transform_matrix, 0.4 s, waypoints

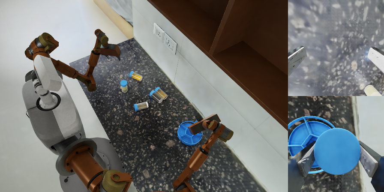R 609 -297 133, 28 34 -90, 96 -14 25, 47. L 429 467 98, 26 2 -96, 64 -75 16, 84. Camera 73 -543 1185, 29 46 -84, 85 -52 0
right matrix: 0.039 0.958 0.284 0.609 0.930 -0.139 0.341 -0.297 0.366 0.251 -0.896 0.133; gripper: 0.047
left matrix: 0.725 0.637 0.262 0.429 0.656 -0.755 0.019 0.467 0.210 0.158 -0.965 0.098; gripper: 0.084

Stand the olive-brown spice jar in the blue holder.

right matrix: 0.040 0.959 0.282 0.603 0.928 -0.140 0.346 -0.298 0.371 0.248 -0.895 0.119; gripper: 0.002
